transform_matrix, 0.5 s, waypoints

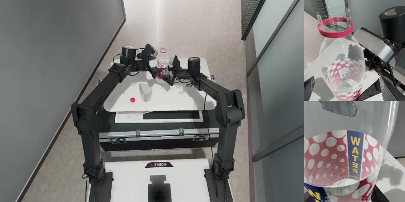R 495 -43 205, 34 92 -20, 93 -36 -3, 62. L 477 -20 289, 45 -82 -37, -88 -48 0, 88. Camera -161 13 904, 55 1 -83, -3 -100 -3
right matrix: 0.100 0.934 0.344 0.495 0.175 -0.357 0.918 -0.043 0.979 -0.031 -0.199 0.205; gripper: 0.062
left matrix: 0.174 -0.878 0.445 0.477 -0.321 -0.478 -0.817 -0.020 0.931 -0.001 -0.365 0.289; gripper: 0.088

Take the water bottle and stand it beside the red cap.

right matrix: 0.100 0.933 0.345 0.495 0.175 -0.358 0.917 -0.043 0.979 -0.031 -0.199 0.205; gripper: 0.056
left matrix: 0.187 -0.869 0.459 0.497 -0.318 -0.495 -0.808 -0.043 0.929 0.005 -0.369 0.276
